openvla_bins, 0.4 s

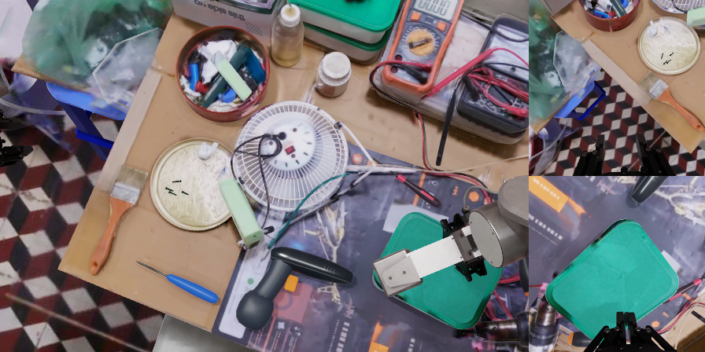R 268 110 988, 0 23 97, -34 -92 22, 4. L -346 -54 964, 47 -4 88, 45 87 -21, 37. Camera 1097, 0 -23 -97

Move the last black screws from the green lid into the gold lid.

123 126 127 129 127 129 0 128 128 128 128 128 128 138
